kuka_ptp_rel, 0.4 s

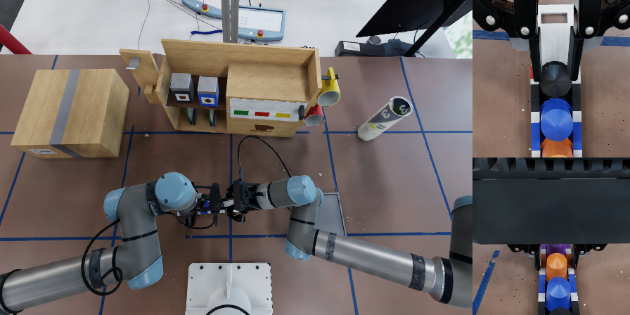R joints 19 -58 74 -13 110 -1, 306 23 35, -3 74 -67, 100 4 0, 25. L joints -19 -120 -99 -96 -103 10, 301 122 15, -1 1 -100, -100 -4 1, 47. Camera 196 -10 811, 34 -2 -94, -2 -100 2

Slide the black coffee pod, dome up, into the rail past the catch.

R: PTP_REL {A1 -0.01, A2 0.02, A3 0.27, A4 -0.53, A5 -0.06, A6 -0.17}
R: GRIP(42.7)
L: PTP_REL {A1 -0.01, A2 0.02, A3 -0.05, A4 0.02, A5 -0.01, A6 0.01}
L: GRIP(6.7)
